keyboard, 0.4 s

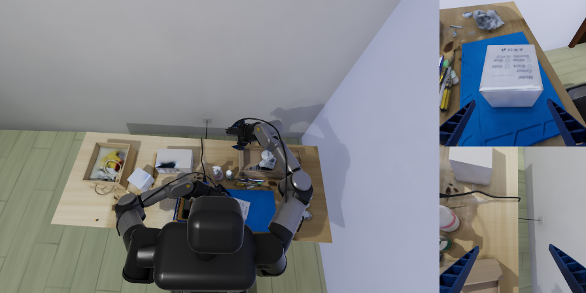R 93 1042 584, -49 82 31, 3 -34 94, 100. L 56 1195 250, 79 57 -23, -28 -1 -96, 100. Camera 1299, 1 89 45, 100 -2 0

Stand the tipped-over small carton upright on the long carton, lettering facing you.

L> d9 f7 s3
